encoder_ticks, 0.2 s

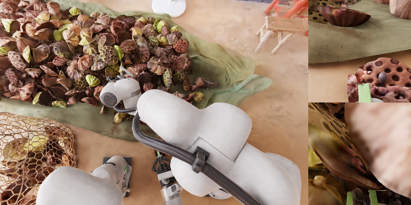R joints 62 50 -14 -84 -53 159 135, 556 318 109, 67 17 -72, -34 -80 -50, 20. L joints -21 -76 -122 -151 -34 121 -108, 86 48 48, 88 27 -39, 30 -95 0, 0. Camera 172 76 779, 32 0 -95, 0 -100 0
2751,2612,1884,1095,1440,3856,3586,20,1813,1179,659,335,1664,3422,818,0

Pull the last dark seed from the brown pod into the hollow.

2760,2597,1878,1077,1437,3856,3591,20,1821,1183,648,341,1651,3426,815,0
